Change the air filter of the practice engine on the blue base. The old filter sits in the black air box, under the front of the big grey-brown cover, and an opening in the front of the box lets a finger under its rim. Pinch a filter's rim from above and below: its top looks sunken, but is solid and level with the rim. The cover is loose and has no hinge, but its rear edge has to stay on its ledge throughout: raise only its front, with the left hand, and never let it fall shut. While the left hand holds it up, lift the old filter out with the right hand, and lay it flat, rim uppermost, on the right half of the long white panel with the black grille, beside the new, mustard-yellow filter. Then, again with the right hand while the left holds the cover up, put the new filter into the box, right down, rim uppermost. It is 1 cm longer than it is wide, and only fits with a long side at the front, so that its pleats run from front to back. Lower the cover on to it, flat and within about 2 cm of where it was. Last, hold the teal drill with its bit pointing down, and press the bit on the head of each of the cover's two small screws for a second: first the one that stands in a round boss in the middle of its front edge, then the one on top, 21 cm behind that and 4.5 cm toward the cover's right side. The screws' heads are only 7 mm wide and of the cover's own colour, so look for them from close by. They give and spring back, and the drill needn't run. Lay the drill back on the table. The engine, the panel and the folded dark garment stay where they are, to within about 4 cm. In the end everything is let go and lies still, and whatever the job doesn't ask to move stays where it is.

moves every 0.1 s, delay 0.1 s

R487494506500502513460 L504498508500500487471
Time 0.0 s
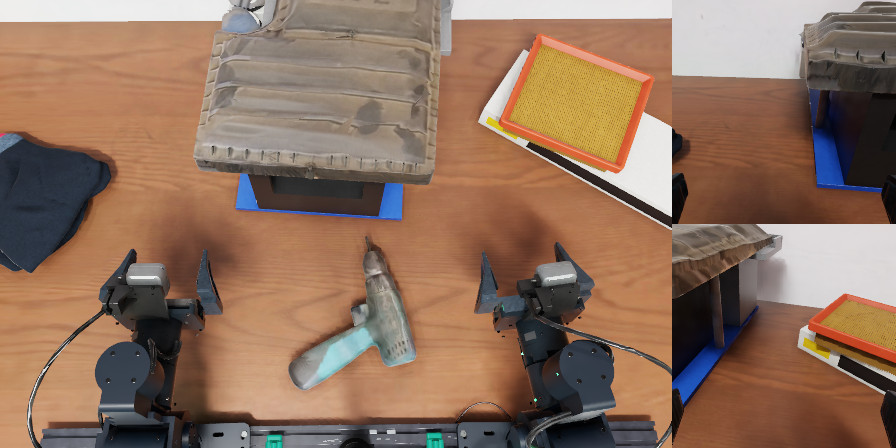C570 R556683306491514599600498509096 L444679305499513599600498501095

R475488511499503526460 L508497515500499474471
R470492515497506536468 L511501520498499463486
R478492517497512541486 L512504521497499458500
R479489518498515544493 L511504522497498456500
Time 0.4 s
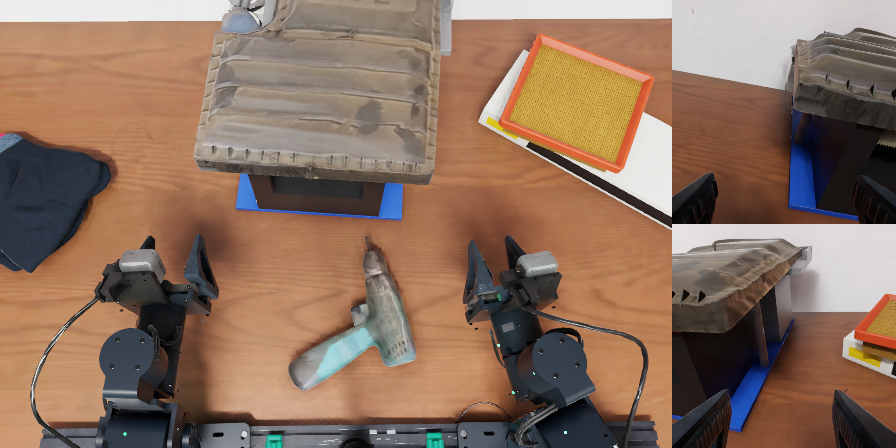C570 R542678309482509598595526516043 L446676311503509600596471500067

R478491519497515544500 L511505521497498454500
R472489519498515545500 L511504521497497454500
R466487520500515546500 L510501521498497453500
R459491519500514546500 L510498522499497453500
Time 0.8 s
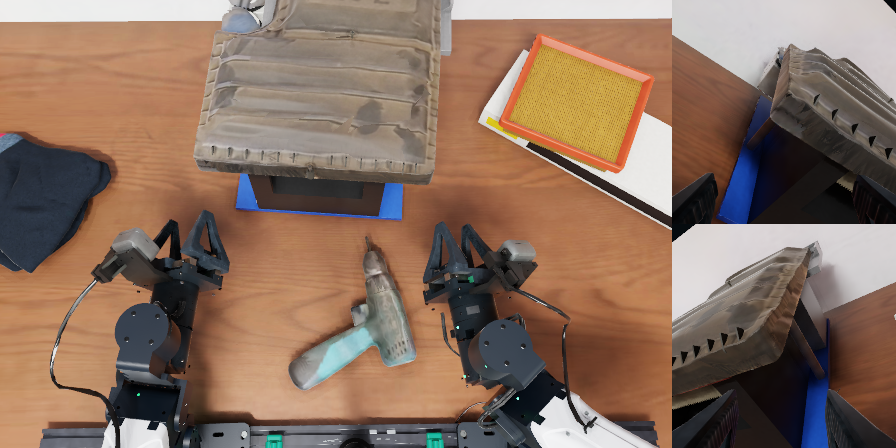C570 R529675314485506599577563508043 L450678318506509599574433501067

R454496519500514546500 L510493524500497453500
R451499517501513545500 L512489526500497453500
R449502516501512543500 L512485527502497453500
R448504514501511541500 L511484531503497455500
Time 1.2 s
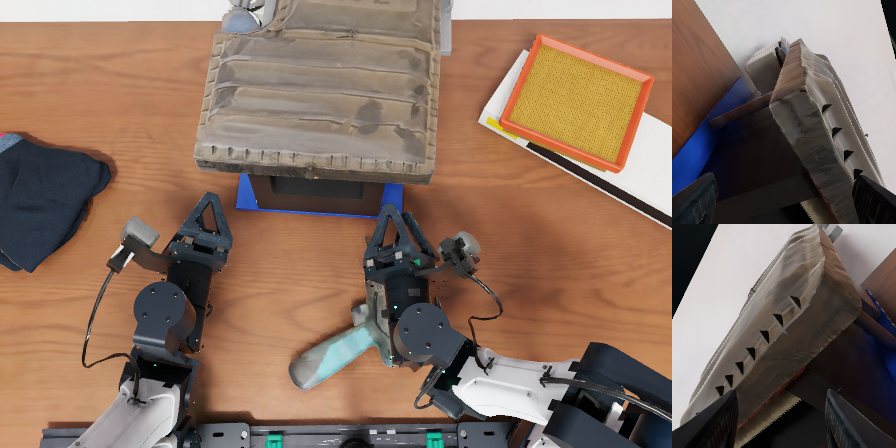C570 R511675320491503600545589501043 L453679325508508599538408504067

R447504513501510541500 L511487534502497457500
R445504513502510542500 L508489537501498469500
R444506513502509541500 L506490538502499481500
R464505508501508529500 L503489527503499490500
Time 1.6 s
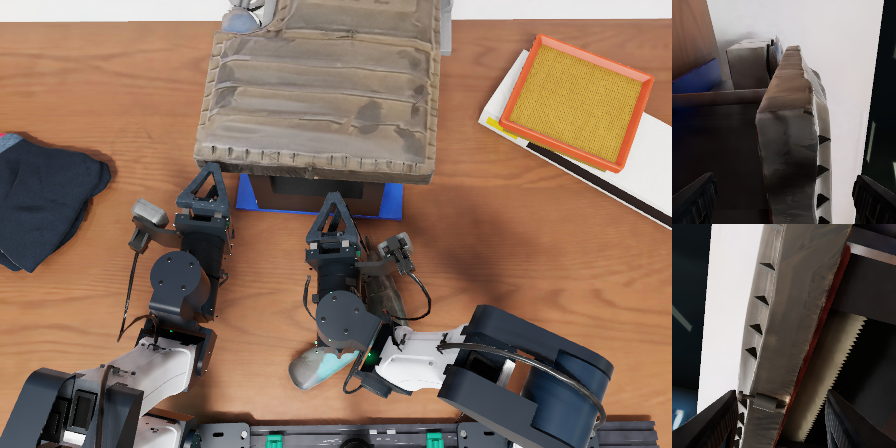C570 R492676325497500600508600500043 L456679335507506600506400506067

R486502504501506518500 L502490516503500495500
R500499502501505510500 L501490508503500497500
R499499502500503506500 L500490507503500498500
R498499502500503504500 L500490507503499498500
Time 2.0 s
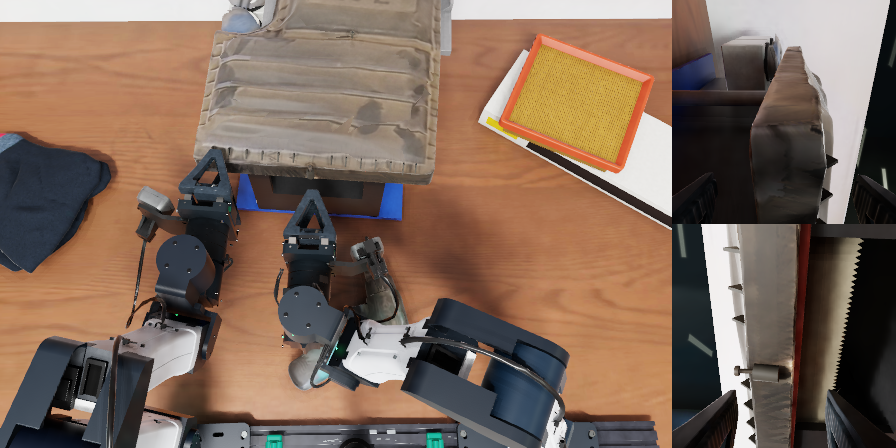C570 R489677325501500600495600500043 L456679337507506600503400506067

R497498502501502503500 L500489507503499498500
R498498501 L500492505
L500496502
hold
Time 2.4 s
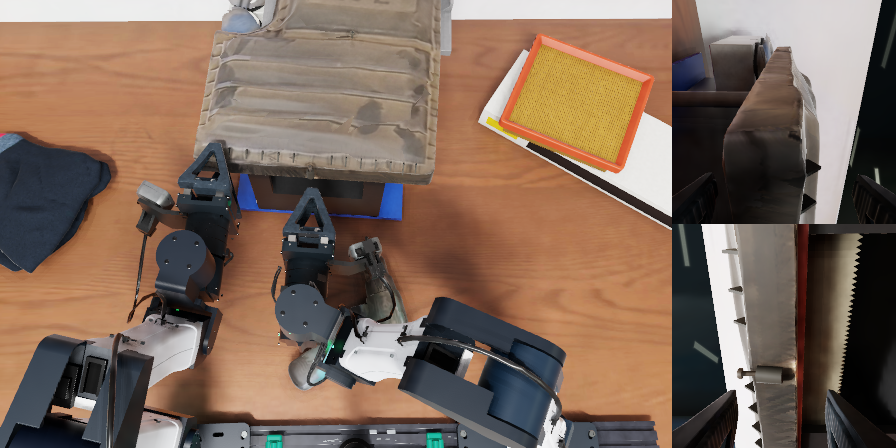C570 R489676326502499600492600501043 L456677339507503600501400503067

hold
hold
hold
L500500500500500500495
L500500500500500500495
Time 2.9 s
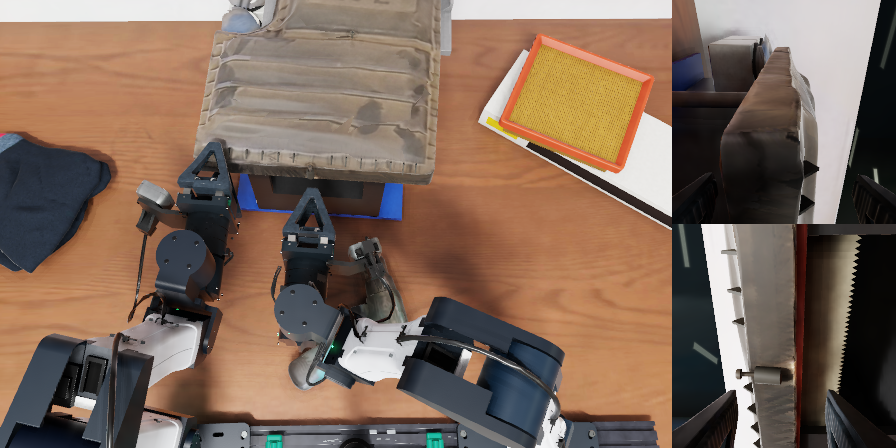C570 R489676326503499600492600501043 L456677339507503600501400503065

L500500500500500500490
L500500500500500500490
L500500500500500500490
L500500500500500500490
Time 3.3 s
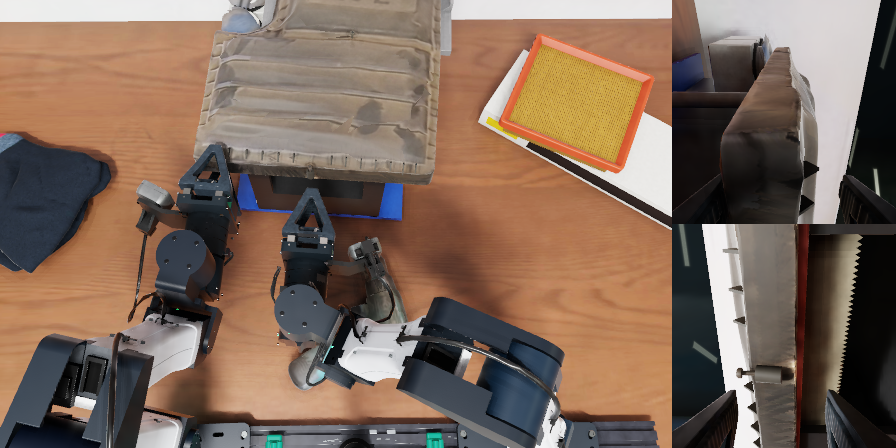C570 R489676326503499600492600501043 L456677339507503600501400503051

L500500500500500500490
L500500500500500500490
L500500500500500500490
L500500500500500500490
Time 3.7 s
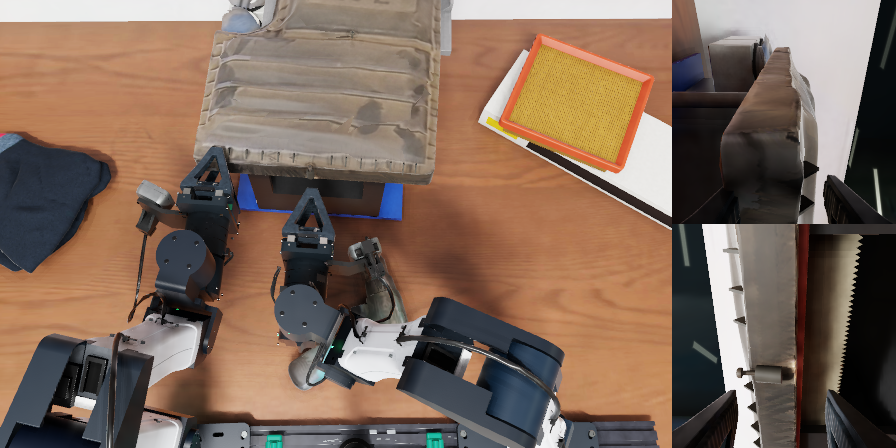C570 R489676326503499600492600501043 L456677339507503600501400503035

L500500500500500500490
L500500500500500500490
L500500500500500500490
L500500500500500500490
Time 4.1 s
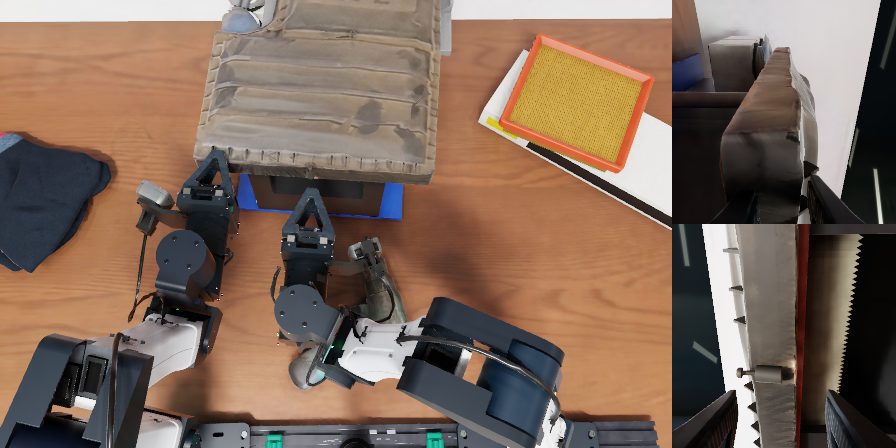C570 R489676326503499600492600501043 L456676339507503600501400503020

L500501500499500500490
L500501500499500500495
L500501500500500500495
L500488501495500501495
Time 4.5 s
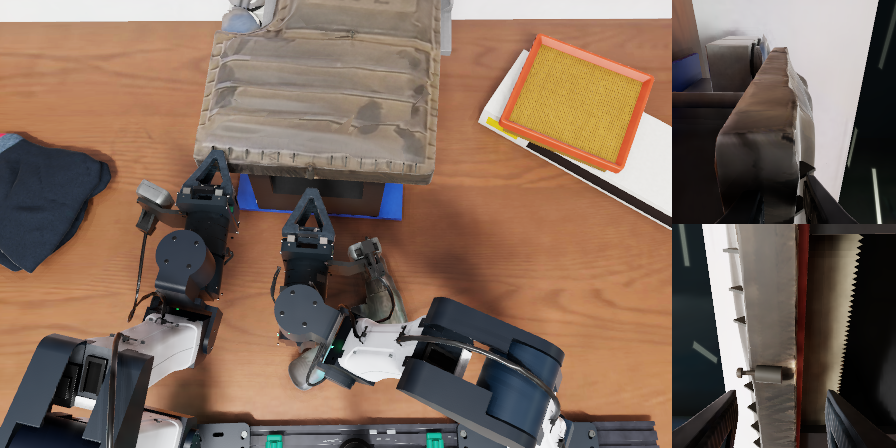C570 R489676326503499600492600501043 L456676339507503600501400503020

L500474502490500501505
L500451504487501501500
L500438506486501501500
L501434511484501501500
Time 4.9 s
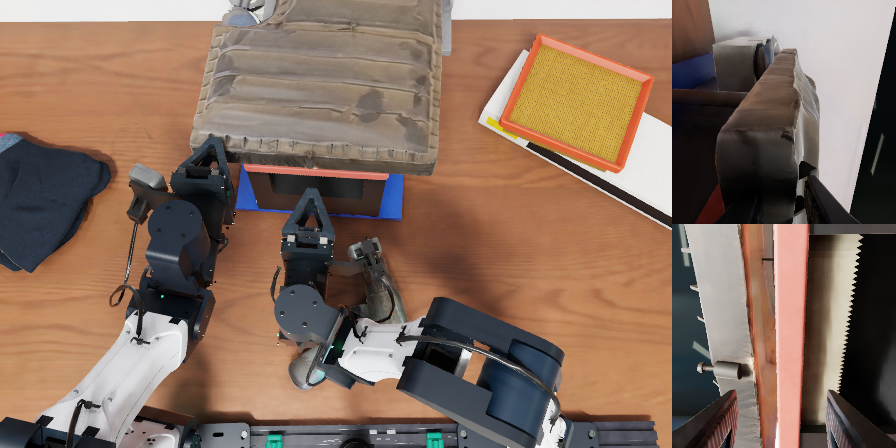C570 R489676326503499600492600501043 L456665341507522597503402522021

L501436514483500500500
L502437520484500500500
L502439524484500500500
L502441529483501500500
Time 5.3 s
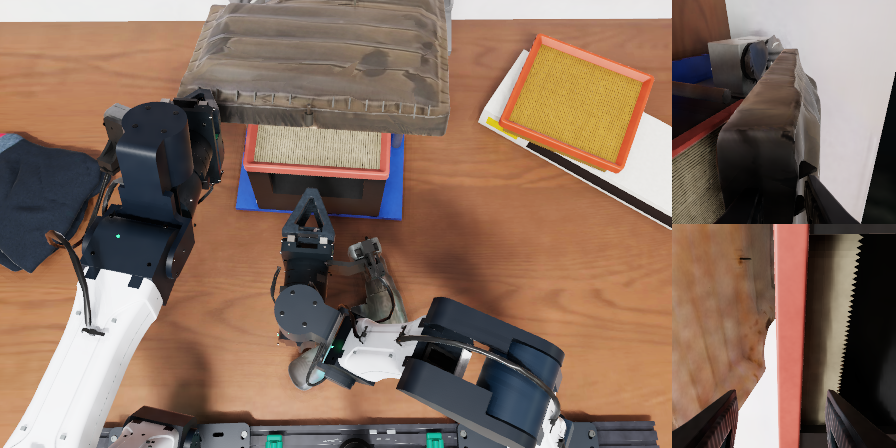C570 R489676326503499600492600501043 L457645347506546589505411546021

L502442533483500499500
L501461524491500499500
L501481515
L502494506
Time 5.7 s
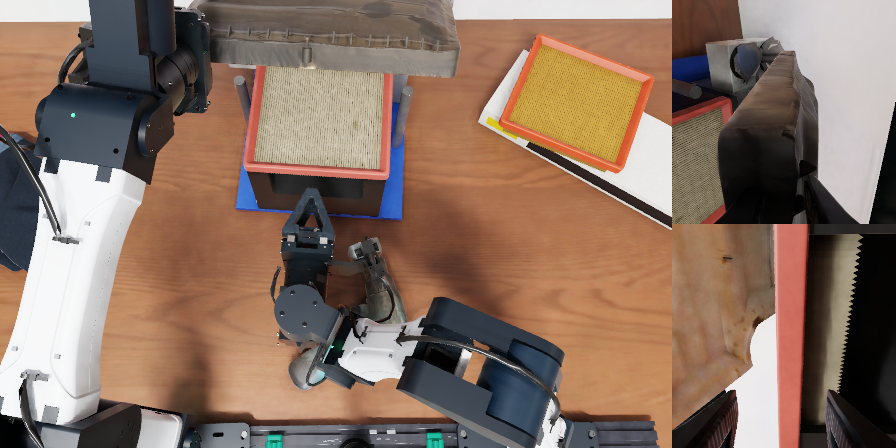C570 R489676326503499600492600501043 L457631354504560580506420559021

L503496505
L503497505
L502497505
L502497504
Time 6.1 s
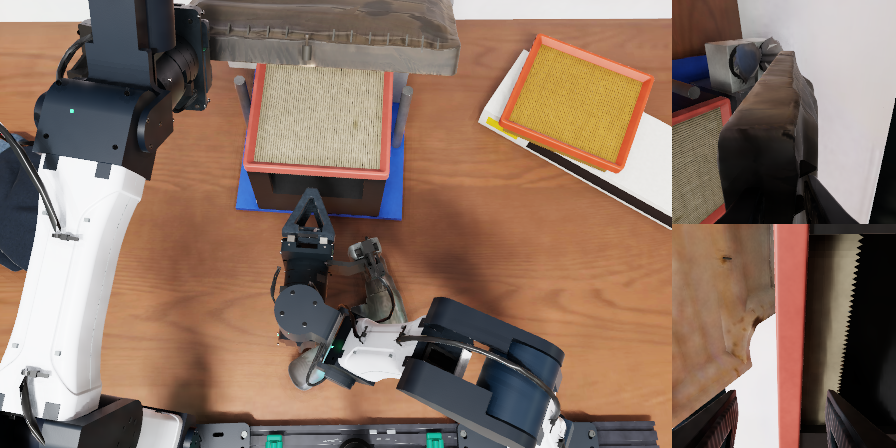C570 R489676326503499600492600501043 L457631354504560580506420559021

L502498504
L502499503
L502499503
L502500502
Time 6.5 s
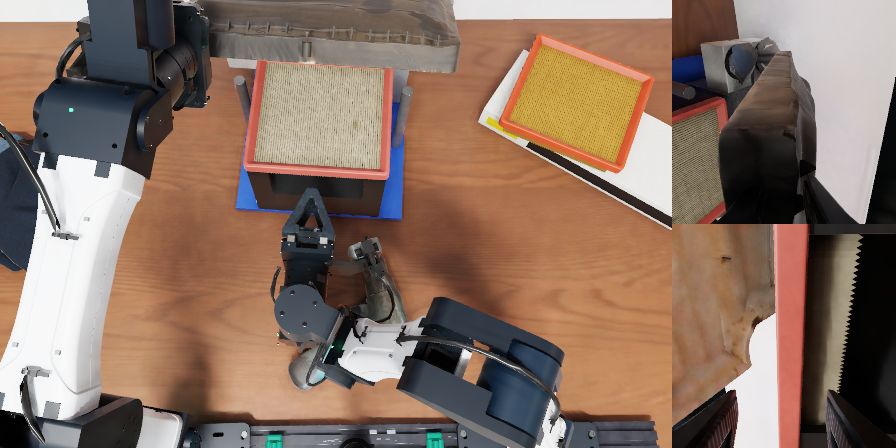C570 R489676326503499600492600501043 L457630354504559581506419559020

L502501502
L502502501
L502502501
L502502501
L502502501
L502502501
L502502501
L502502501
R501501510 L502502501
R501501517 L502502501
R500501521 L502502501
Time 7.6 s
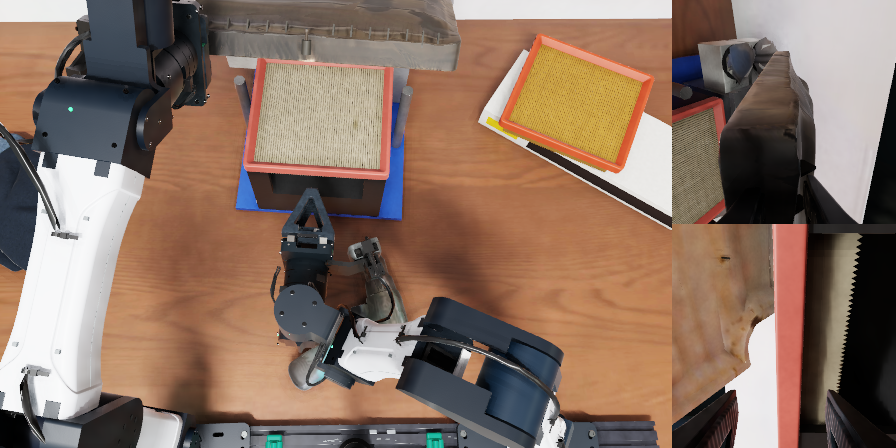C570 R489676327502499600492600501043 L457630355504558581506419558020

R502500518 L502502501
R501500516 L502502500
R501501515 L502502500
R501500515 L501503501
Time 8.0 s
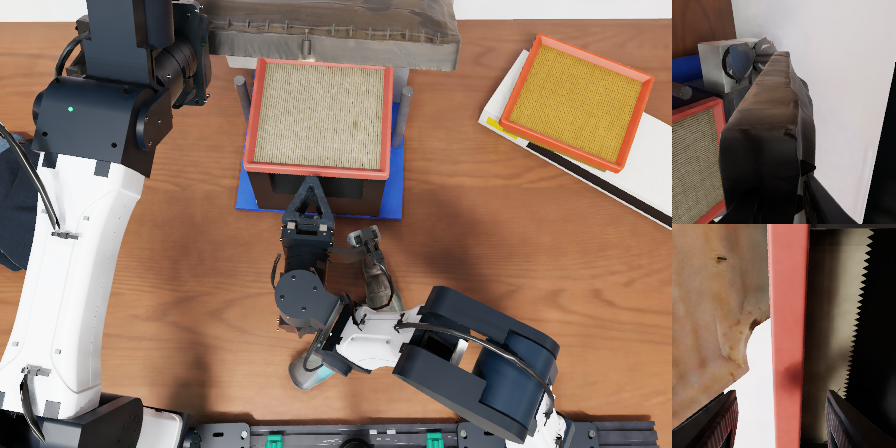C570 R489676331502499600492600501043 L457630355504558581505419558020

R502501514 L501502501
R501500514 L501503500
R502501514 L502503500
R502501514 L502503500
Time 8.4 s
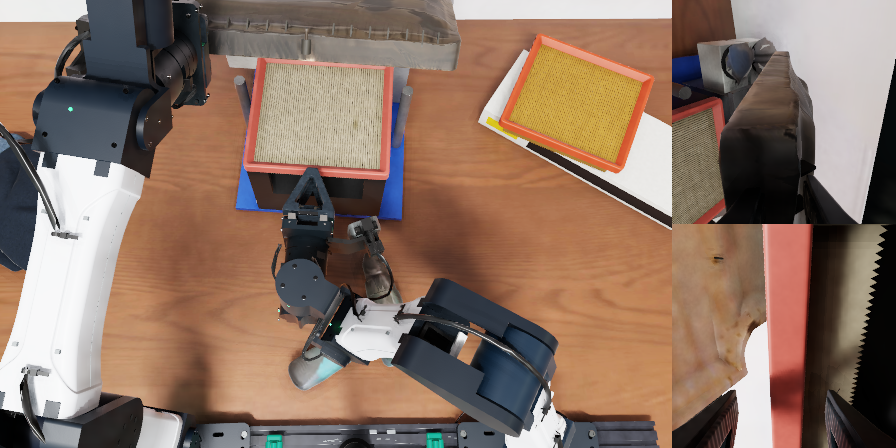C570 R489676334502499600492600501043 L457630355504558581505419558020

R502501511 L502503500
R501500508 L501503500
R501500506 L501503500
R502500505 L501503500
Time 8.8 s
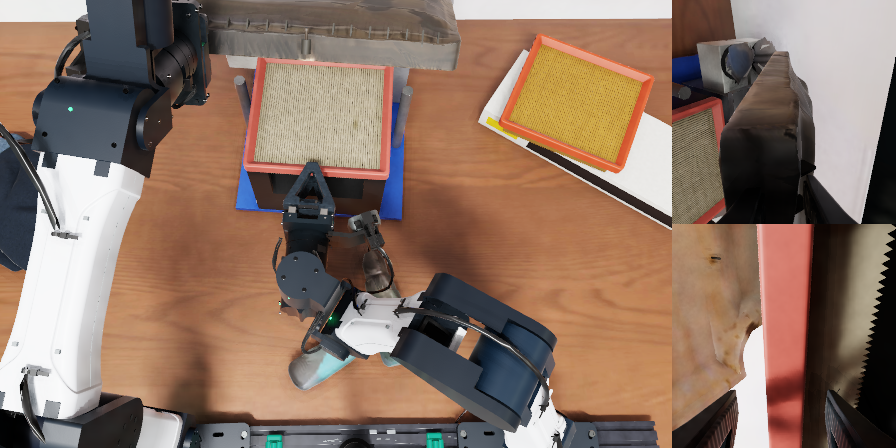C570 R489676336502499600492600501043 L457630355504558581505419558020

R502500505 L501503500
R503501505 L501503500
R502500504 L501503500
R501500503 L501503500
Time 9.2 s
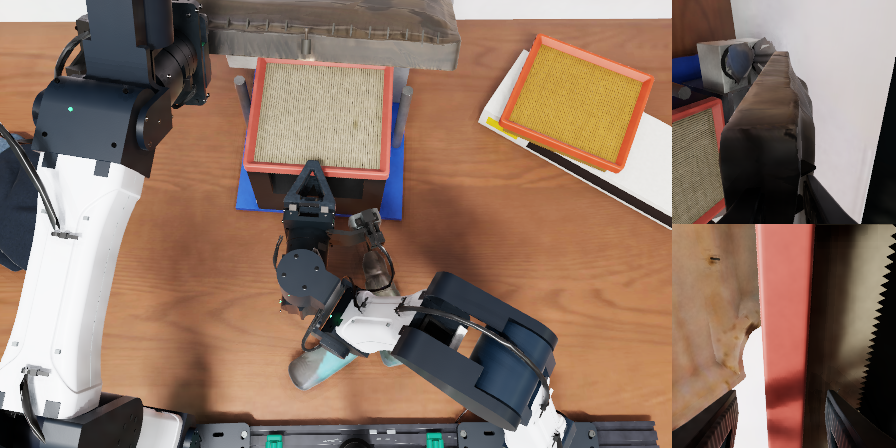C570 R490677337502499600492600501043 L457630355504558581505419558020

L501503500
L501503500
L501503500
L501503500
L502503500
L502503500
R500500500500501500460 L501503500
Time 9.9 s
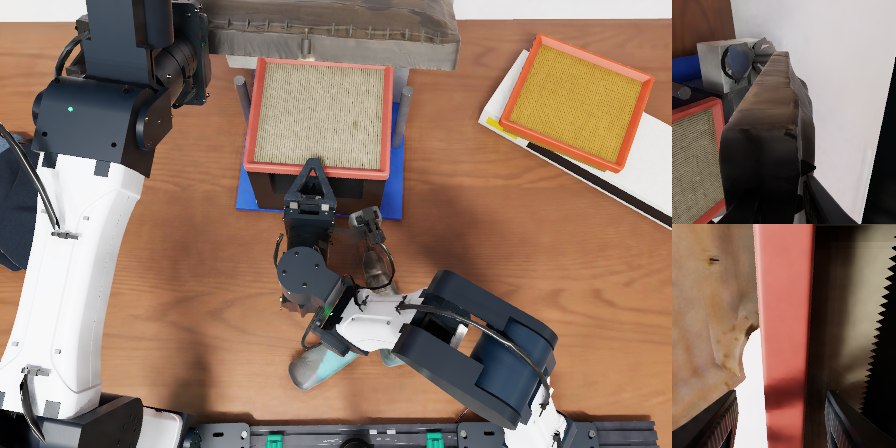C570 R489677337502499600492600501043 L457630355504558581505419558020

R500500500500501500460 L501503500
R501500499500501500483 L501503500
R500497499501501501487 L501503500
R500497499501500501487 L501503500
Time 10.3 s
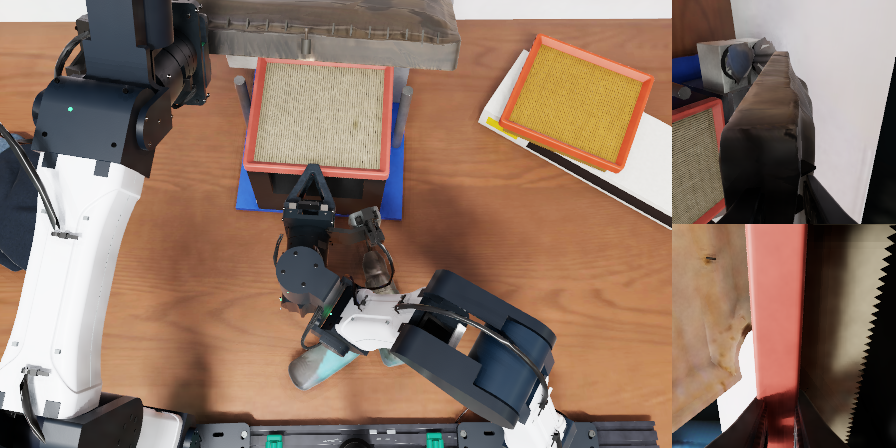C570 R489677337502500600494600500014 L457630355504558581505419558020

R500497499500500501487 L501503500
R499494500 L501503500
R497489501 L501503500
R497484501 L501503500
R498478501 L501503500
R499471500 L502503500
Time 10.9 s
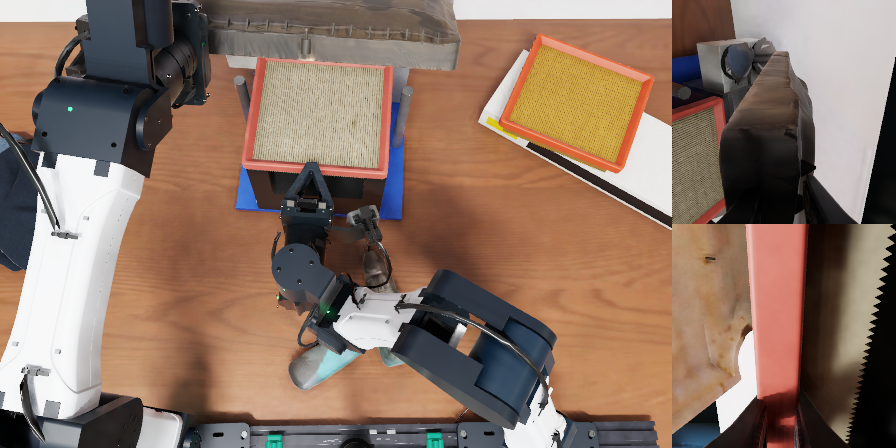C570 R489677338503501600494600499014 L457630355504558581505419558020

R499464500 L502503500
R500458500503500502490 L501503500
R500453500504500503490 L500503500
R500449499505500505490 L501503500
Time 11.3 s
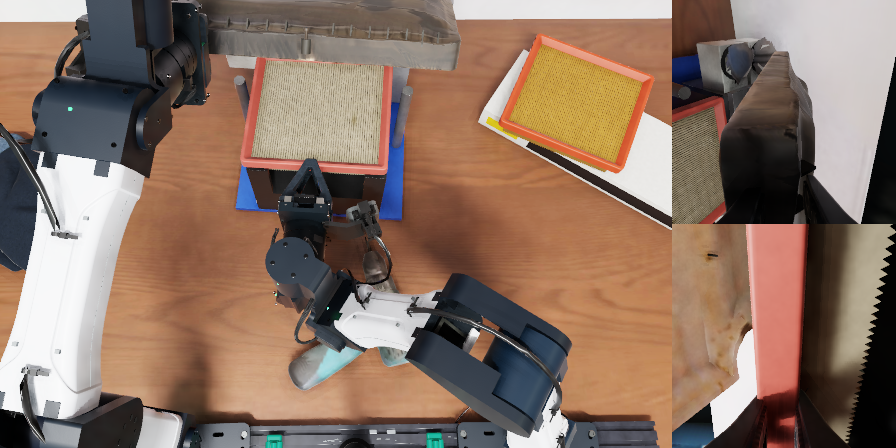C570 R488674338503504600498600496014 L457630355504558581505419558020

R500445499505499506490 L501503500
R500452499505499506490 L501503500
R501460499505499506490 L501503500
R501470499504500505490 L501503500
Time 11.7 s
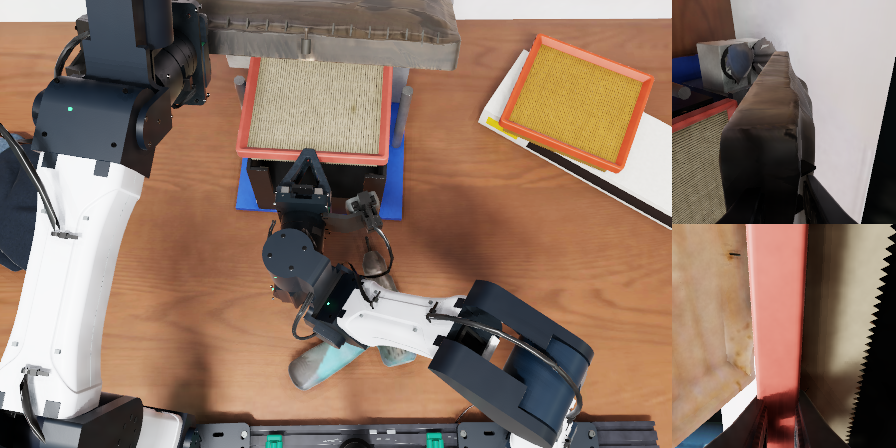C570 R488667338503503600496600497014 L457630355505558581505419558020

R501474499503500504490 L501503500
R501474499504500504490 L501503500
R501472499504500505490 L501503500
R501475499504500504490 L501503500
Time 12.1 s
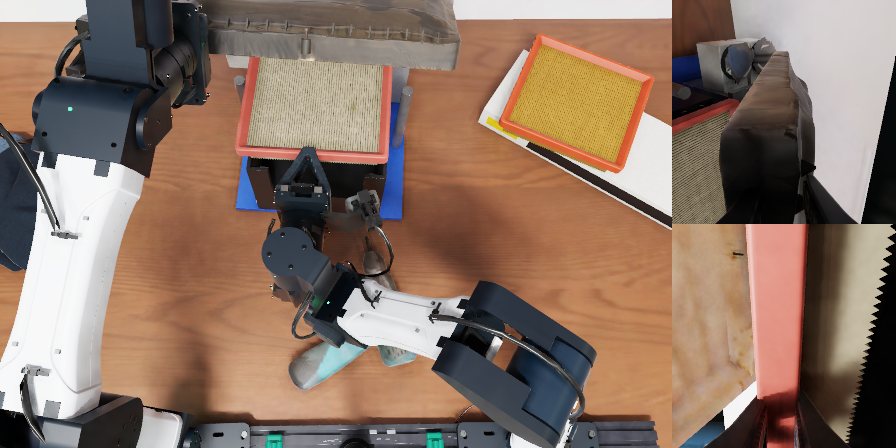C570 R488665338503502600496600498014 L457630355505558581505419558020

R501481499503500503490 L501503500
R501492499 L501503500
L500503500
R500503500 L500503500
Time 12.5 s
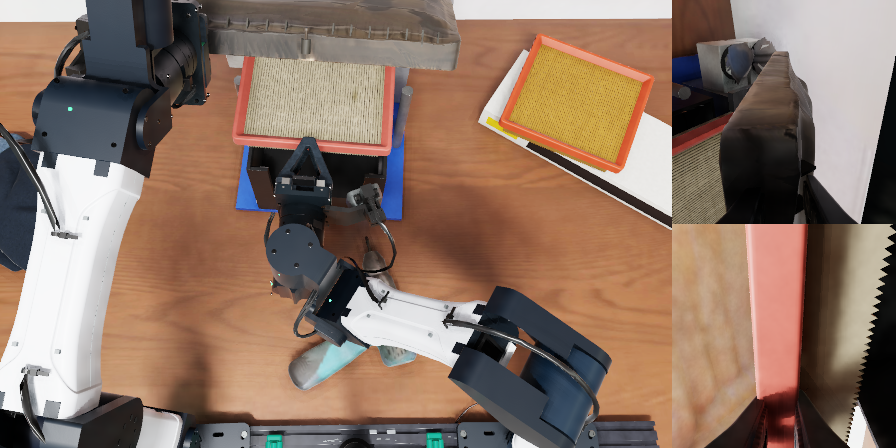C570 R488659338503499600492600501014 L457630355505558581505419558020

R500503500 L501503500
R500503500 L501503500
R500503500 L501503500
R500503500 L501503500
R500503500 L501503500
R500503500 L500503500
R500503499 L500503500
R500503500 L501503500
R509499489 L501503500
R519495478 L501503500
R525493474 L501503500
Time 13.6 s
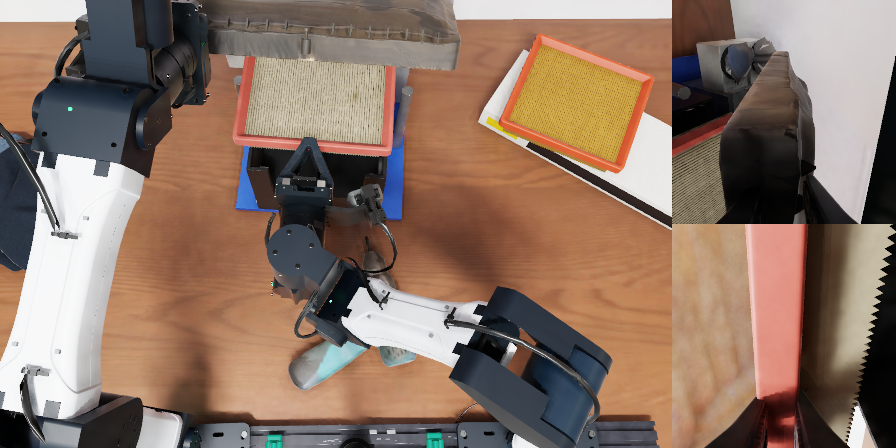C570 R491660336503500600493600500014 L457630355505558581505419558020

R528489471 L501503500
R531491470 L501503500
R530496472 L500503500
R536499480499503499490 L500503500
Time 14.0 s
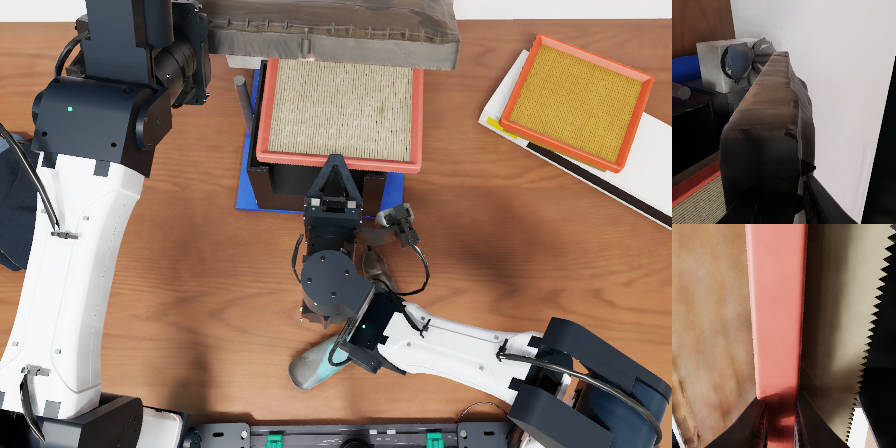C570 R500654327502498600490600502014 L457630355505558581505419558020

R540504486499504498490 L501503500
R545507490498505497490 L501503500
R533508494498504497490 L501503500
R535507497499504498490 L501503500
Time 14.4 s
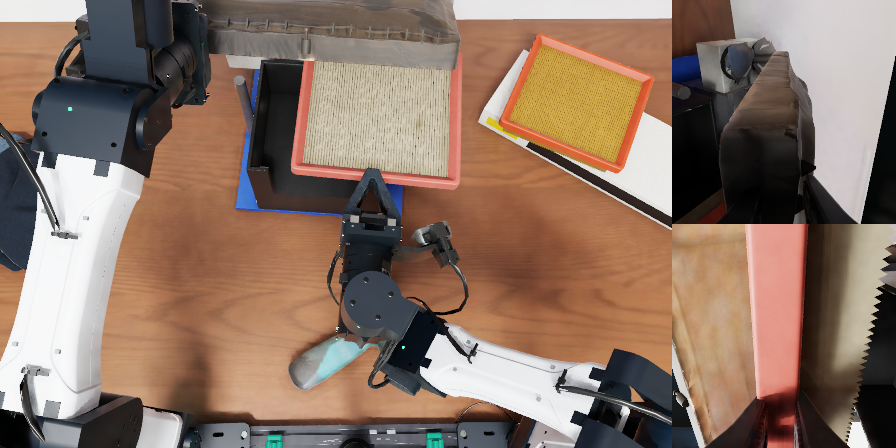C570 R512653323506498600490599503014 L457630355505558581505419558020

R537509497499504498490 L501503500
R545510497498504497490 L500503500
R532507498499502497490 L501503500
R530507498499501497490 L501503500
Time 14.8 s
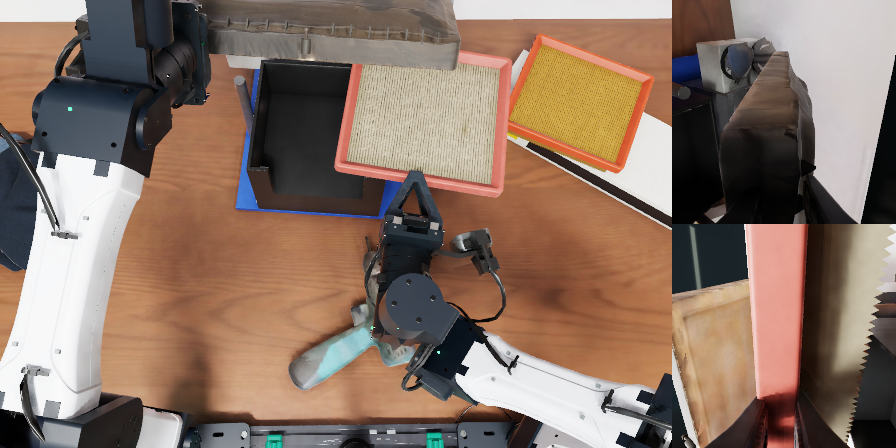C570 R525652323513498599490599504014 L457630355505558581505419558020

R531510498498500497490 L501503500
R539511497498501497490 L500503500
R528509498498501498490 L500503500
R527510498498500498490 L501503500
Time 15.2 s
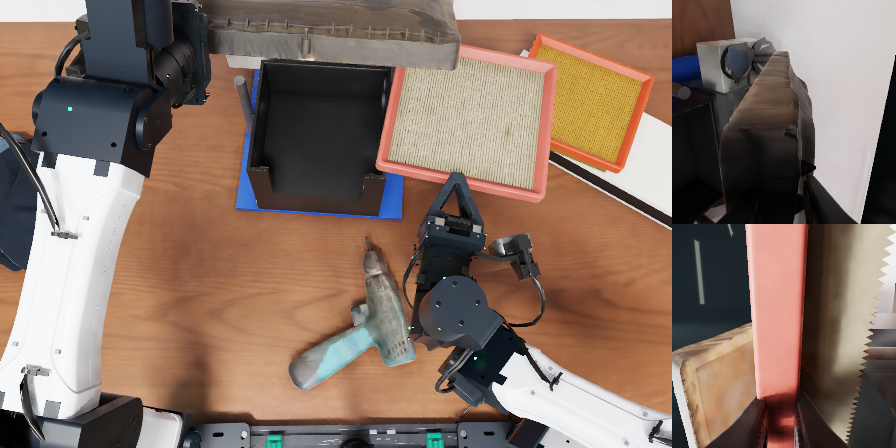C570 R538652322518497598490599505014 L457630355505558581505419558020

R529513499497500497490 L501503500
R538513498497501498490 L501503500
R526511499 L501503500
R525511500498499499490 L501503500
